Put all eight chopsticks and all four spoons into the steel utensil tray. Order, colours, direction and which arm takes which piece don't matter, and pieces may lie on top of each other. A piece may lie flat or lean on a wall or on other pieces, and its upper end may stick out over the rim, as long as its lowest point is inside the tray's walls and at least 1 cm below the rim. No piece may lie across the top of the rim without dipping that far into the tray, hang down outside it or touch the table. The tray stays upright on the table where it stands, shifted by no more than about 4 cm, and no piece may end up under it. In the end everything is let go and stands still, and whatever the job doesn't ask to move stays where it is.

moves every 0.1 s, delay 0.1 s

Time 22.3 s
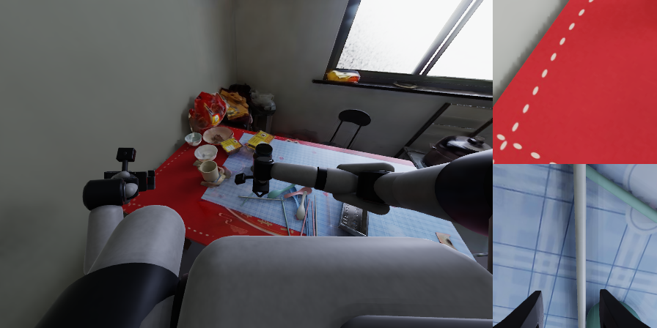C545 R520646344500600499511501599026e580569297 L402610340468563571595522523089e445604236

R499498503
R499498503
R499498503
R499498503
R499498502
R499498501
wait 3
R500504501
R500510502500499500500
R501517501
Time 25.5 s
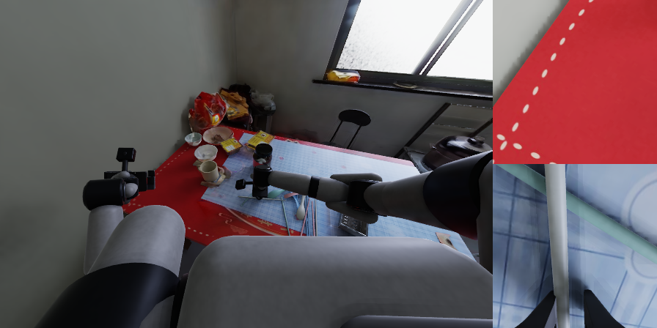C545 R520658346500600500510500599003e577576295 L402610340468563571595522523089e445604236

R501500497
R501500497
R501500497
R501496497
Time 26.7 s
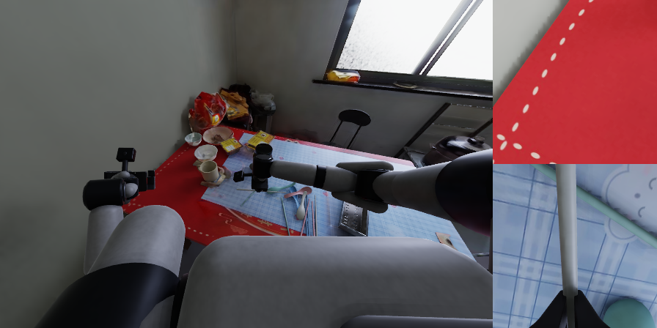C545 R519643347499600502509498600003e580568298 L402610340468563571595522523089e445604236

R503499497
R503500497
R503500497
R503500497
R503500497
R502500497
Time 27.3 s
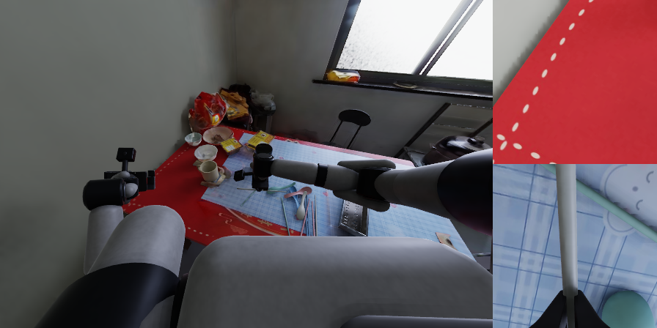C545 R519643347500600501509499600003e580568298 L402610340468563571595522523089e445604236

R502500498
hold
hold
R506499499499498500497
R512499498499496500497
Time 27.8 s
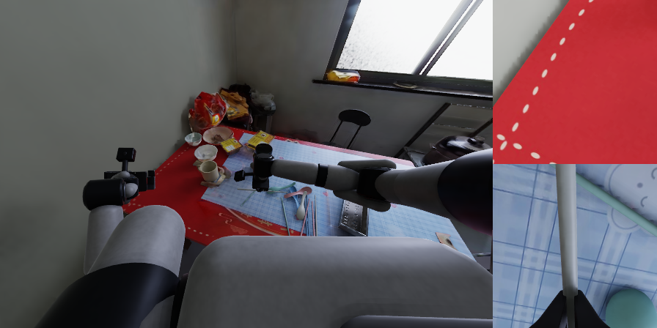C545 R520643346500600500509500600003e583567297 L402610340468563571595522523089e445604236

R526499498500493500497
R536500496500490500497
R552500495500487499497
R560500495500485499497
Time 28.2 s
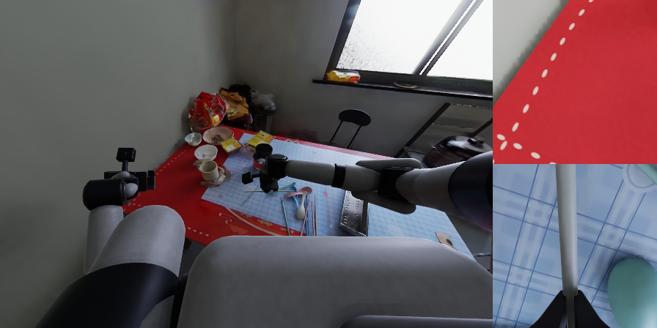C545 R532642344499600500493500600003e594562292 L402610340468563571595522523089e445604236

R569499495501483498497
R574498495501482499497
R579497495501481499497
R581497495501481499497
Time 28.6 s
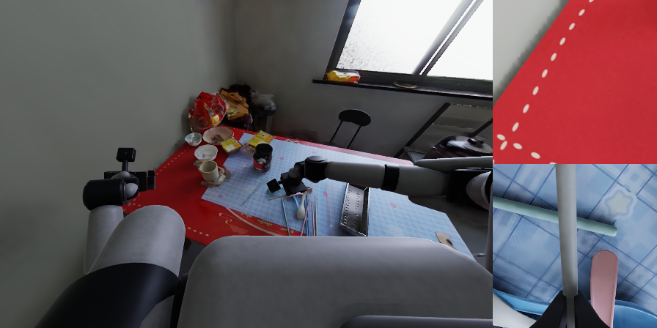C545 R559643339499600498465501594003e610550281 L402610340468563571595522523089e445604236

R581496496502480499497
R583497496502480498497
R580497496501481498497
R574496496501481499497
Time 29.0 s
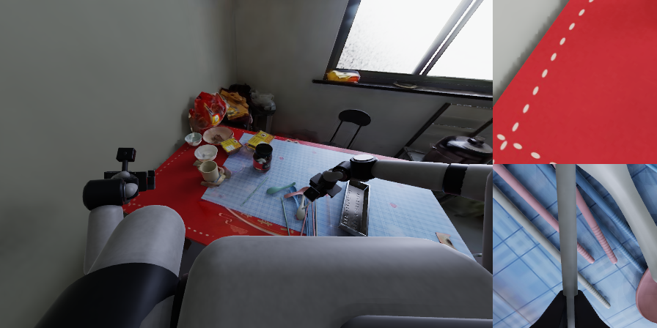C545 R590642336500600499438501579003e618539270 L402610340468563571595522523089e445604236

R565497495501482500497
R560498493500484500497
R549503493500486500497
R541506494500488501497
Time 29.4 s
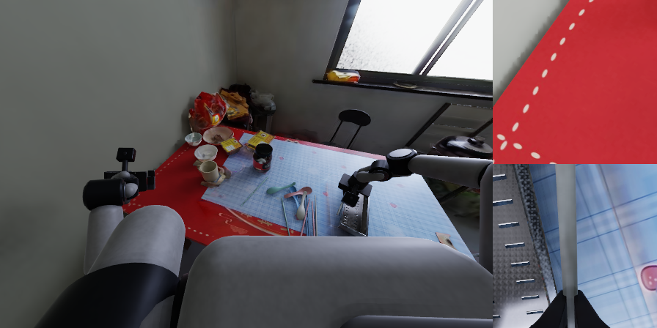C545 R616640334502600500421501561003e620537268 L402610340468563571595522523089e445604236

R526513495499492501497
R515518497499495501497
R498522499500496502497
R493523500
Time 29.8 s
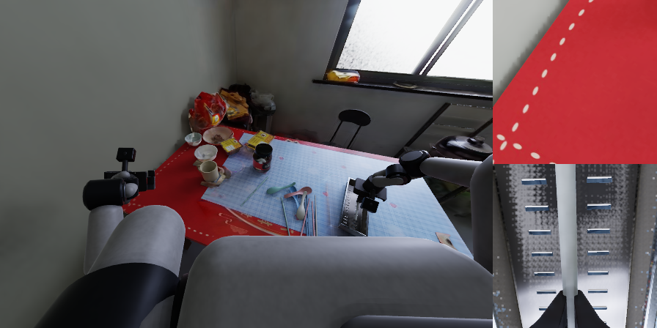C545 R625646332502600500416502554003e620541269 L402610340468563571595522523089e445604236

R496522500
R498519502
R497514502
R496511502
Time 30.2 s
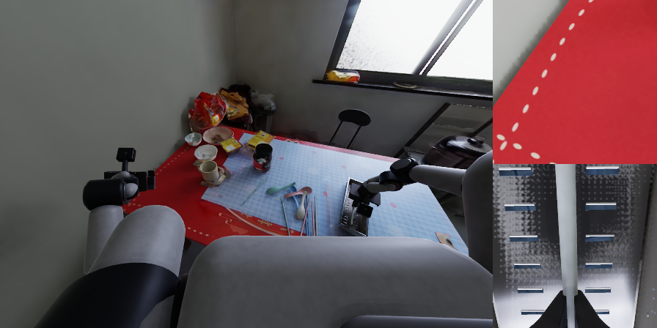C545 R625653332502600499416502554003e619546271 L402610340468563571595522523089e445604236

R498505502500500501514
R498502502500500501512
R497500502501500501509
R498500502
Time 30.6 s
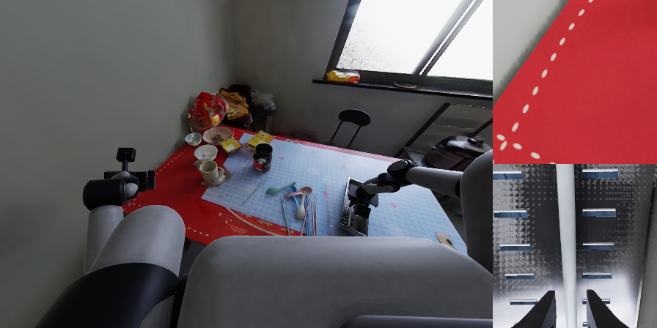C545 R625655332502600499416502555014e618548272 L402610340468563571595522523089e445604236

hold
R498501501
R498501500
R498500500
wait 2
R498500501
R498500501
hold
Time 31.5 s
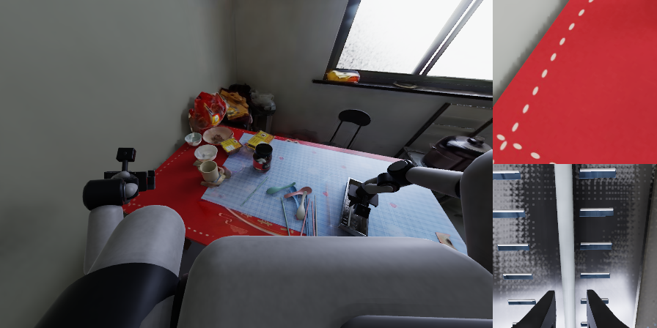C545 R625655332501600500416501555014e618548272 L402610340468563571595522523089e445604236

hold
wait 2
R499493500
R499485500
R501475499
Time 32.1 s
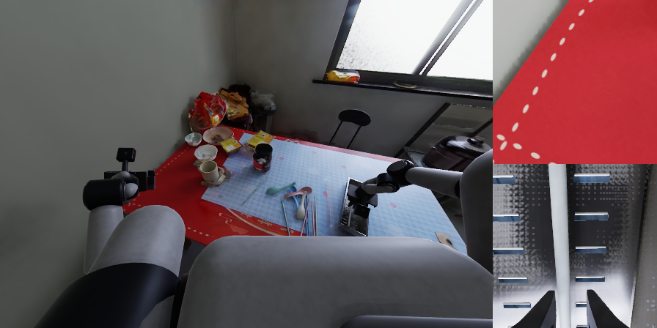C545 R622654332499600500416499554014e619546271 L402610340468563571595522523089e445604236

R507466500
R502469502500501499512
R494476501499500499512
R481487502499500499506
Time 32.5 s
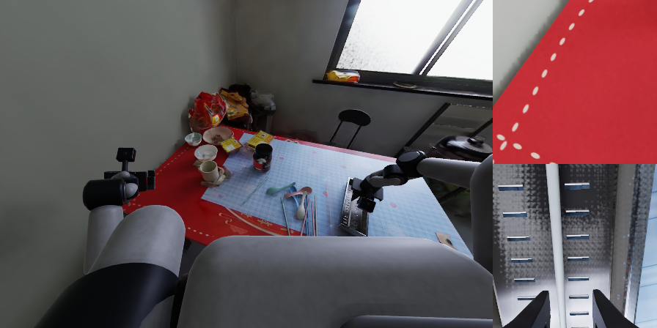C545 R622643333500600501416500555025e620540269 L402610340468563571595522523089e445604236

R472495505
R463497509500502499500
R455497511
R441497514500501501500
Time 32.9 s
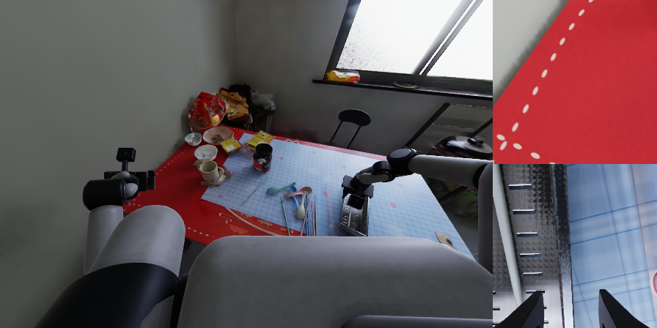C545 R608642336501600500417501556026e619539270 L402610340468563571595522523089e445604236

R438498514
R435498515499501500500
R431498515499502500500
R426497515
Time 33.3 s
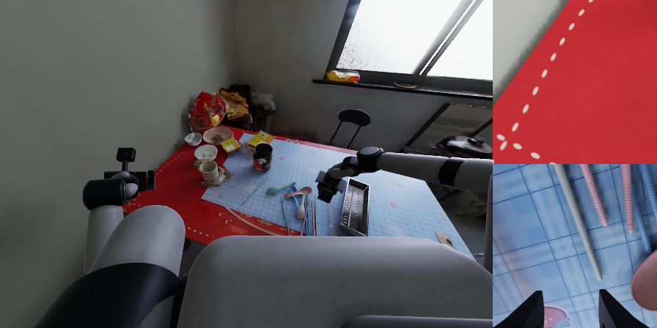C545 R583642343501600500419501559026e615544276 L402610340468563571595522523089e445604236

R425498514500501500500e481525522
R427498514e477528523
R427500512499501501500
R431501511
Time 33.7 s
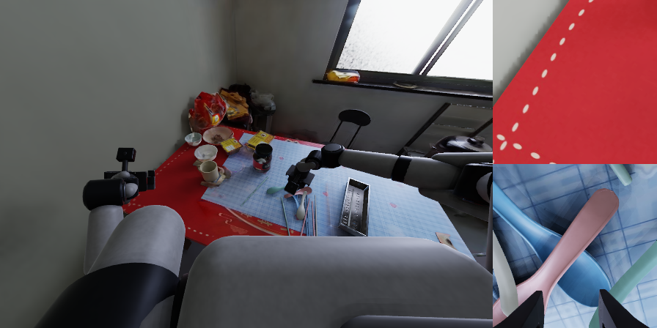C545 R553641350500600501421500561026e606553286 L402610340468563571595522523089e445604236

R435500512499501500500
R442498512
R446498510499501500500
R455500508
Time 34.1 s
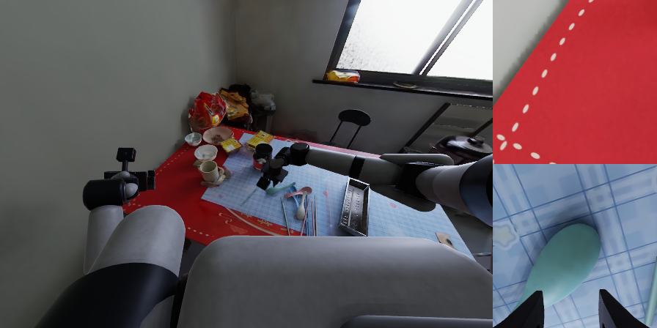C545 R530642355500600501422500562026e593561295 L402610340468563571595522523089e445604236

R462502506499501500500
R475506504
R484509502
R494510500
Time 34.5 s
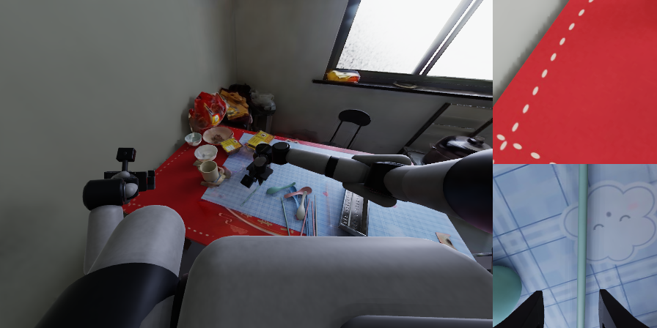C545 R518644358500600500422499563026e584565299 L402610340468563571595522523089e445604236

R498510499
R500507500
R499505500
hold
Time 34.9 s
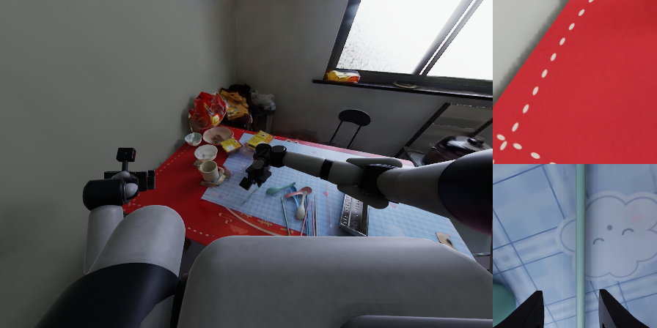C545 R518648358500600500423501564026e581567299 L402610340468563571595522523089e445604236

hold
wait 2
R499503501
R498507502
R498511501
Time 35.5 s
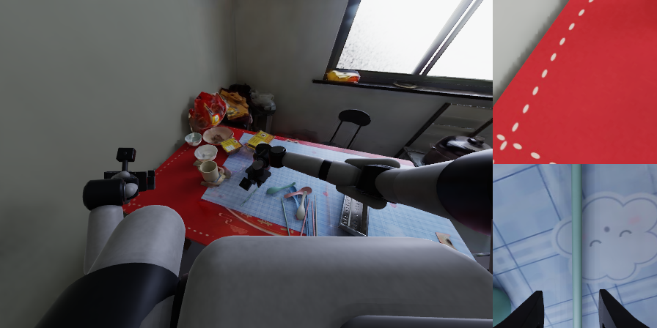C545 R518649359501600500423501563026e580568299 L402610340468563571595522523089e445604236

R497514500
R497514500
R498513499
R498509499
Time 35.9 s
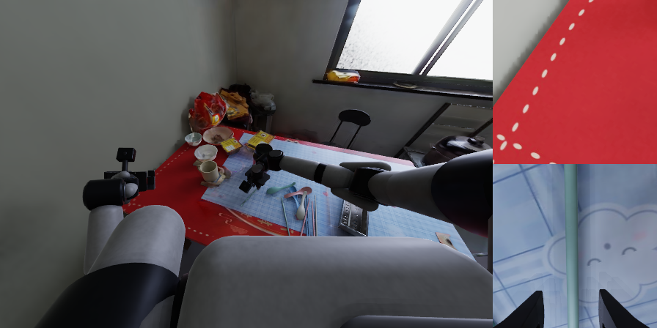C545 R517655359500600500423501563026e577570299 L402610340468563571595522523089e445604236

R499507499
R499504500
hold
R499500500501501500474
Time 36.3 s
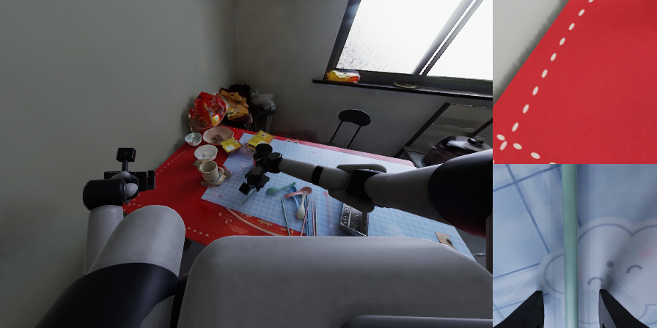C545 R517657359500600499423501563026e576571299 L402610340468563571595522523089e445604236

R499499500501501500474
R501500499500500500489
hold
hold
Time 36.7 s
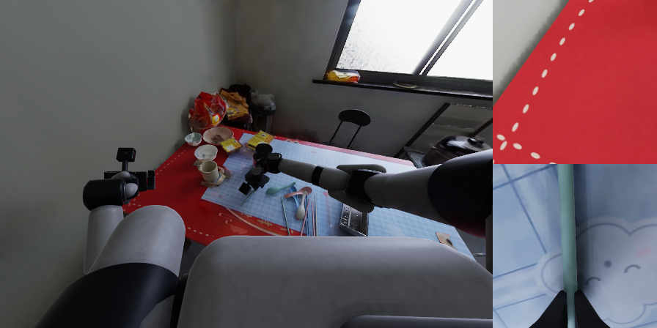C545 R517658359500600500423500564003e576571299 L402610340468563571595522523089e445604236

hold
R501496499
R500493499
R501486499
R504480500
R505472501
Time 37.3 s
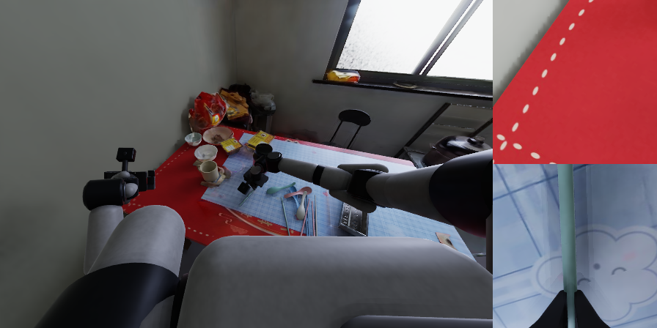C545 R515653358499600501422499563003e578570299 L402610340468563571595522523089e445604236

R505470501
R506477500
R506484500
R506493499
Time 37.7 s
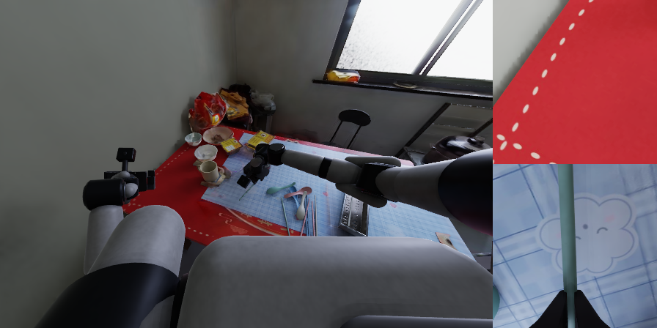C545 R516643359499600501422498563003e581566299 L402610340468563571595522523089e445604236

R505497499
R504499499
R504499499
R503499499
R503499499
R503499499
R503499499
R503499499
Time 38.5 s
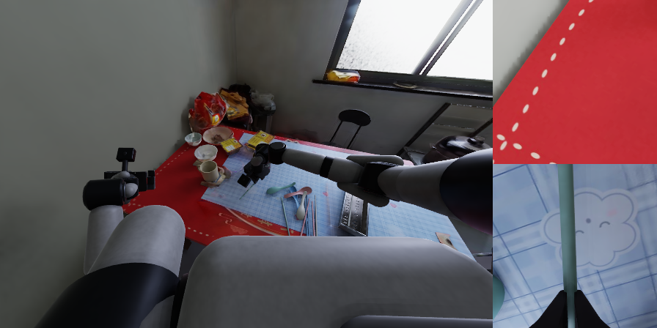C545 R516643359499600501422499563003e582565299 L402610340468563571595522523089e445604236

R503499499
R502499499
hold
hold
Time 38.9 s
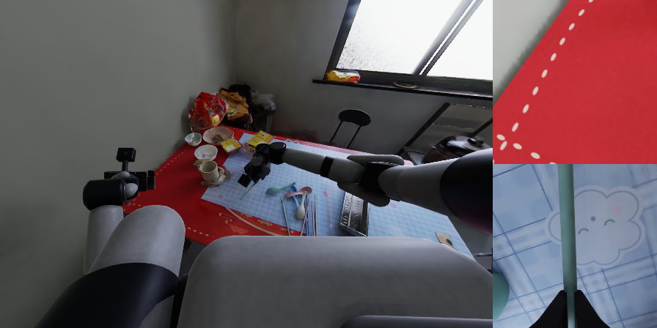C545 R517643359500600501423499563003e582565299 L402610340468563571595522523089e445604236

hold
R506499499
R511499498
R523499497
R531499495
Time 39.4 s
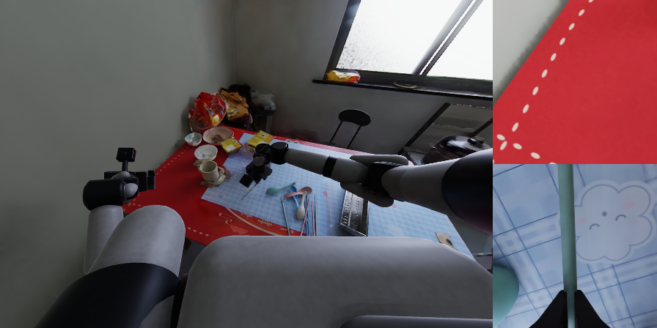C545 R521643357500600500423500564003e586564298 L402610340468563571595522523089e445604236

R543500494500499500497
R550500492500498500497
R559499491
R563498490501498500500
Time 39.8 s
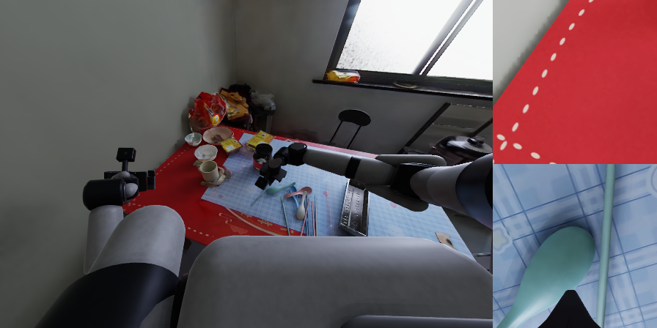C545 R539642354500600499422501562000e597559292 L402610340468563571595522523089e445604236

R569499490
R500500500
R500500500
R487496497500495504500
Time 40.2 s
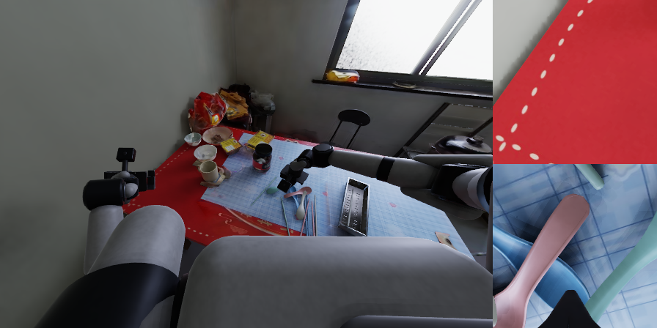C545 R549642352501600500421500561000e605555287 L402610340468563571595522523089e445604236

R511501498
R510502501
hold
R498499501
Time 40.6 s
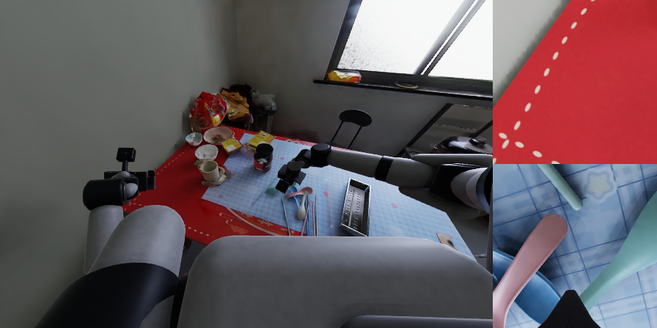C545 R553642351501600499420501560000e605555287 L402610340468563571595522523089e445604236

hold
R485499501501500500524
R472499501501501499524
R449502499500501500517
R434504499
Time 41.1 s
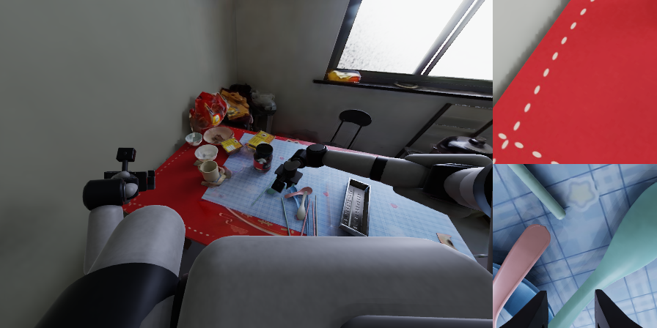C545 R545642352502600500423502563023e601558290 L402610340468563571595522523089e445604236

R441508498500500502500
R456512497
R481513499
R494513499
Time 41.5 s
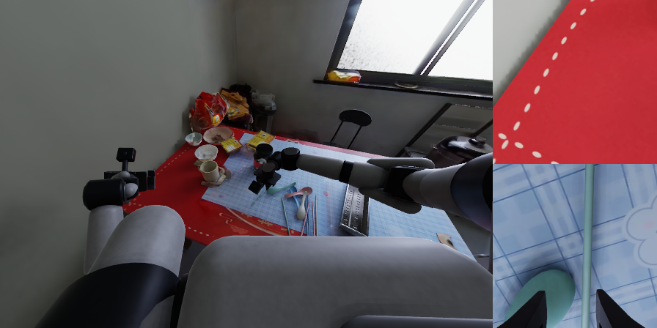C545 R526646351500600500422500563023e592564294 L402610340468563571595522523089e445604236

R499510500
R499509500
R495504500
R495501501
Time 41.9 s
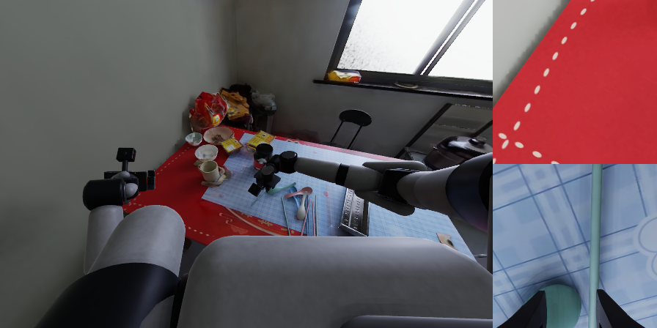C545 R527649351502600499423502564023e590566294 L402610340468563571595522523089e445604236

R496500501
R496500501
R496500501
R496500501
R496500501
R498500500
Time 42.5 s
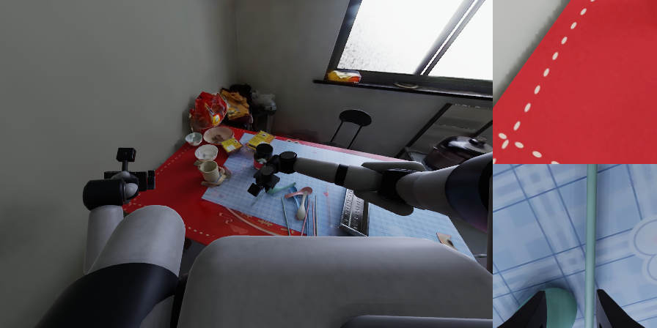C545 R527649351501600500423501564023e590566295 L402610340468563571595522523089e445604236

hold
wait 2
R498501501
R496503502501501500500
R493504502
